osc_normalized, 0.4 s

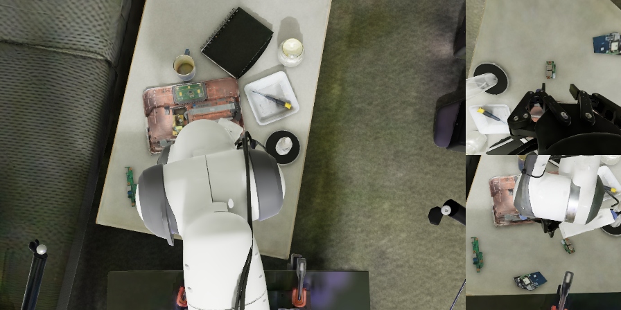R 447 60 47, -4 0 -100, -31 95 1, 64. Camera 265 20 1470, 15 0 -99, 0 -100 0

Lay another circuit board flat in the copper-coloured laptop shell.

[-0.059, -0.061, -0.003, 0.008, -0.017, 0.028, -0.46]
